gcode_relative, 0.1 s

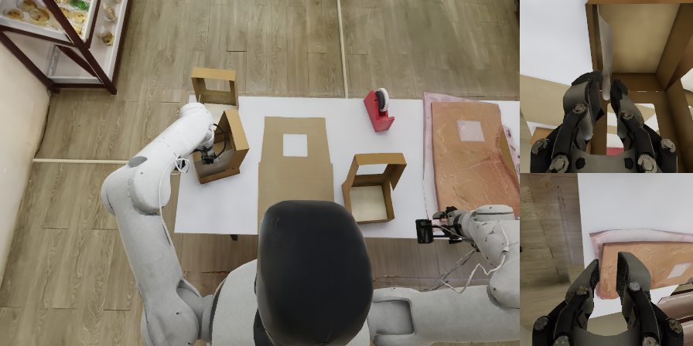R 262 -502 220, 24 2 -97, 97 8 25, 19. L 498 237 160, -2 -1 -100, 95 30 -2, 8. Camera 56 58 1252, 33 0 -94, 0 -100 0

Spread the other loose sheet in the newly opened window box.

T1 G91 G1 X0.0 Y0.0 Z0.0 A0.0 B0.0 C0.0 S19.7
T2 G91 G1 X6.3 Y0.4 Z-2.0 A0.0 B-0.8 C0.0 S5.0
